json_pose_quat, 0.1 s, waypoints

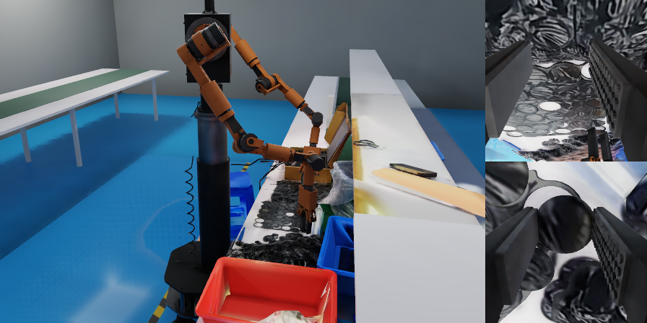R 403 -291 15, -1 1 -100, 45 -89 -1, 34. L 451 41 77, -19 -46 -87, 92 -39 1, 37. Base. Camera 129 -1903 909, 0 94 -34, 100 0 0
{"right": {"position": [0.403, -0.291, 0.015], "rotation": [0.004, -0.973, -0.232, 0.002], "gripper": 0.034}, "left": {"position": [0.451, 0.041, 0.077], "rotation": [0.145, 0.805, 0.535, -0.212], "gripper": 0.037}, "base": [0.000, 0.000, 0.000]}

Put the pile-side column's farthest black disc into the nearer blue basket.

{"right": {"position": [0.403, -0.291, 0.075], "rotation": [0.004, -0.974, -0.228, 0.002], "gripper": 0.031}, "left": {"position": [0.452, 0.041, 0.077], "rotation": [0.143, 0.807, 0.534, -0.210], "gripper": 0.038}}
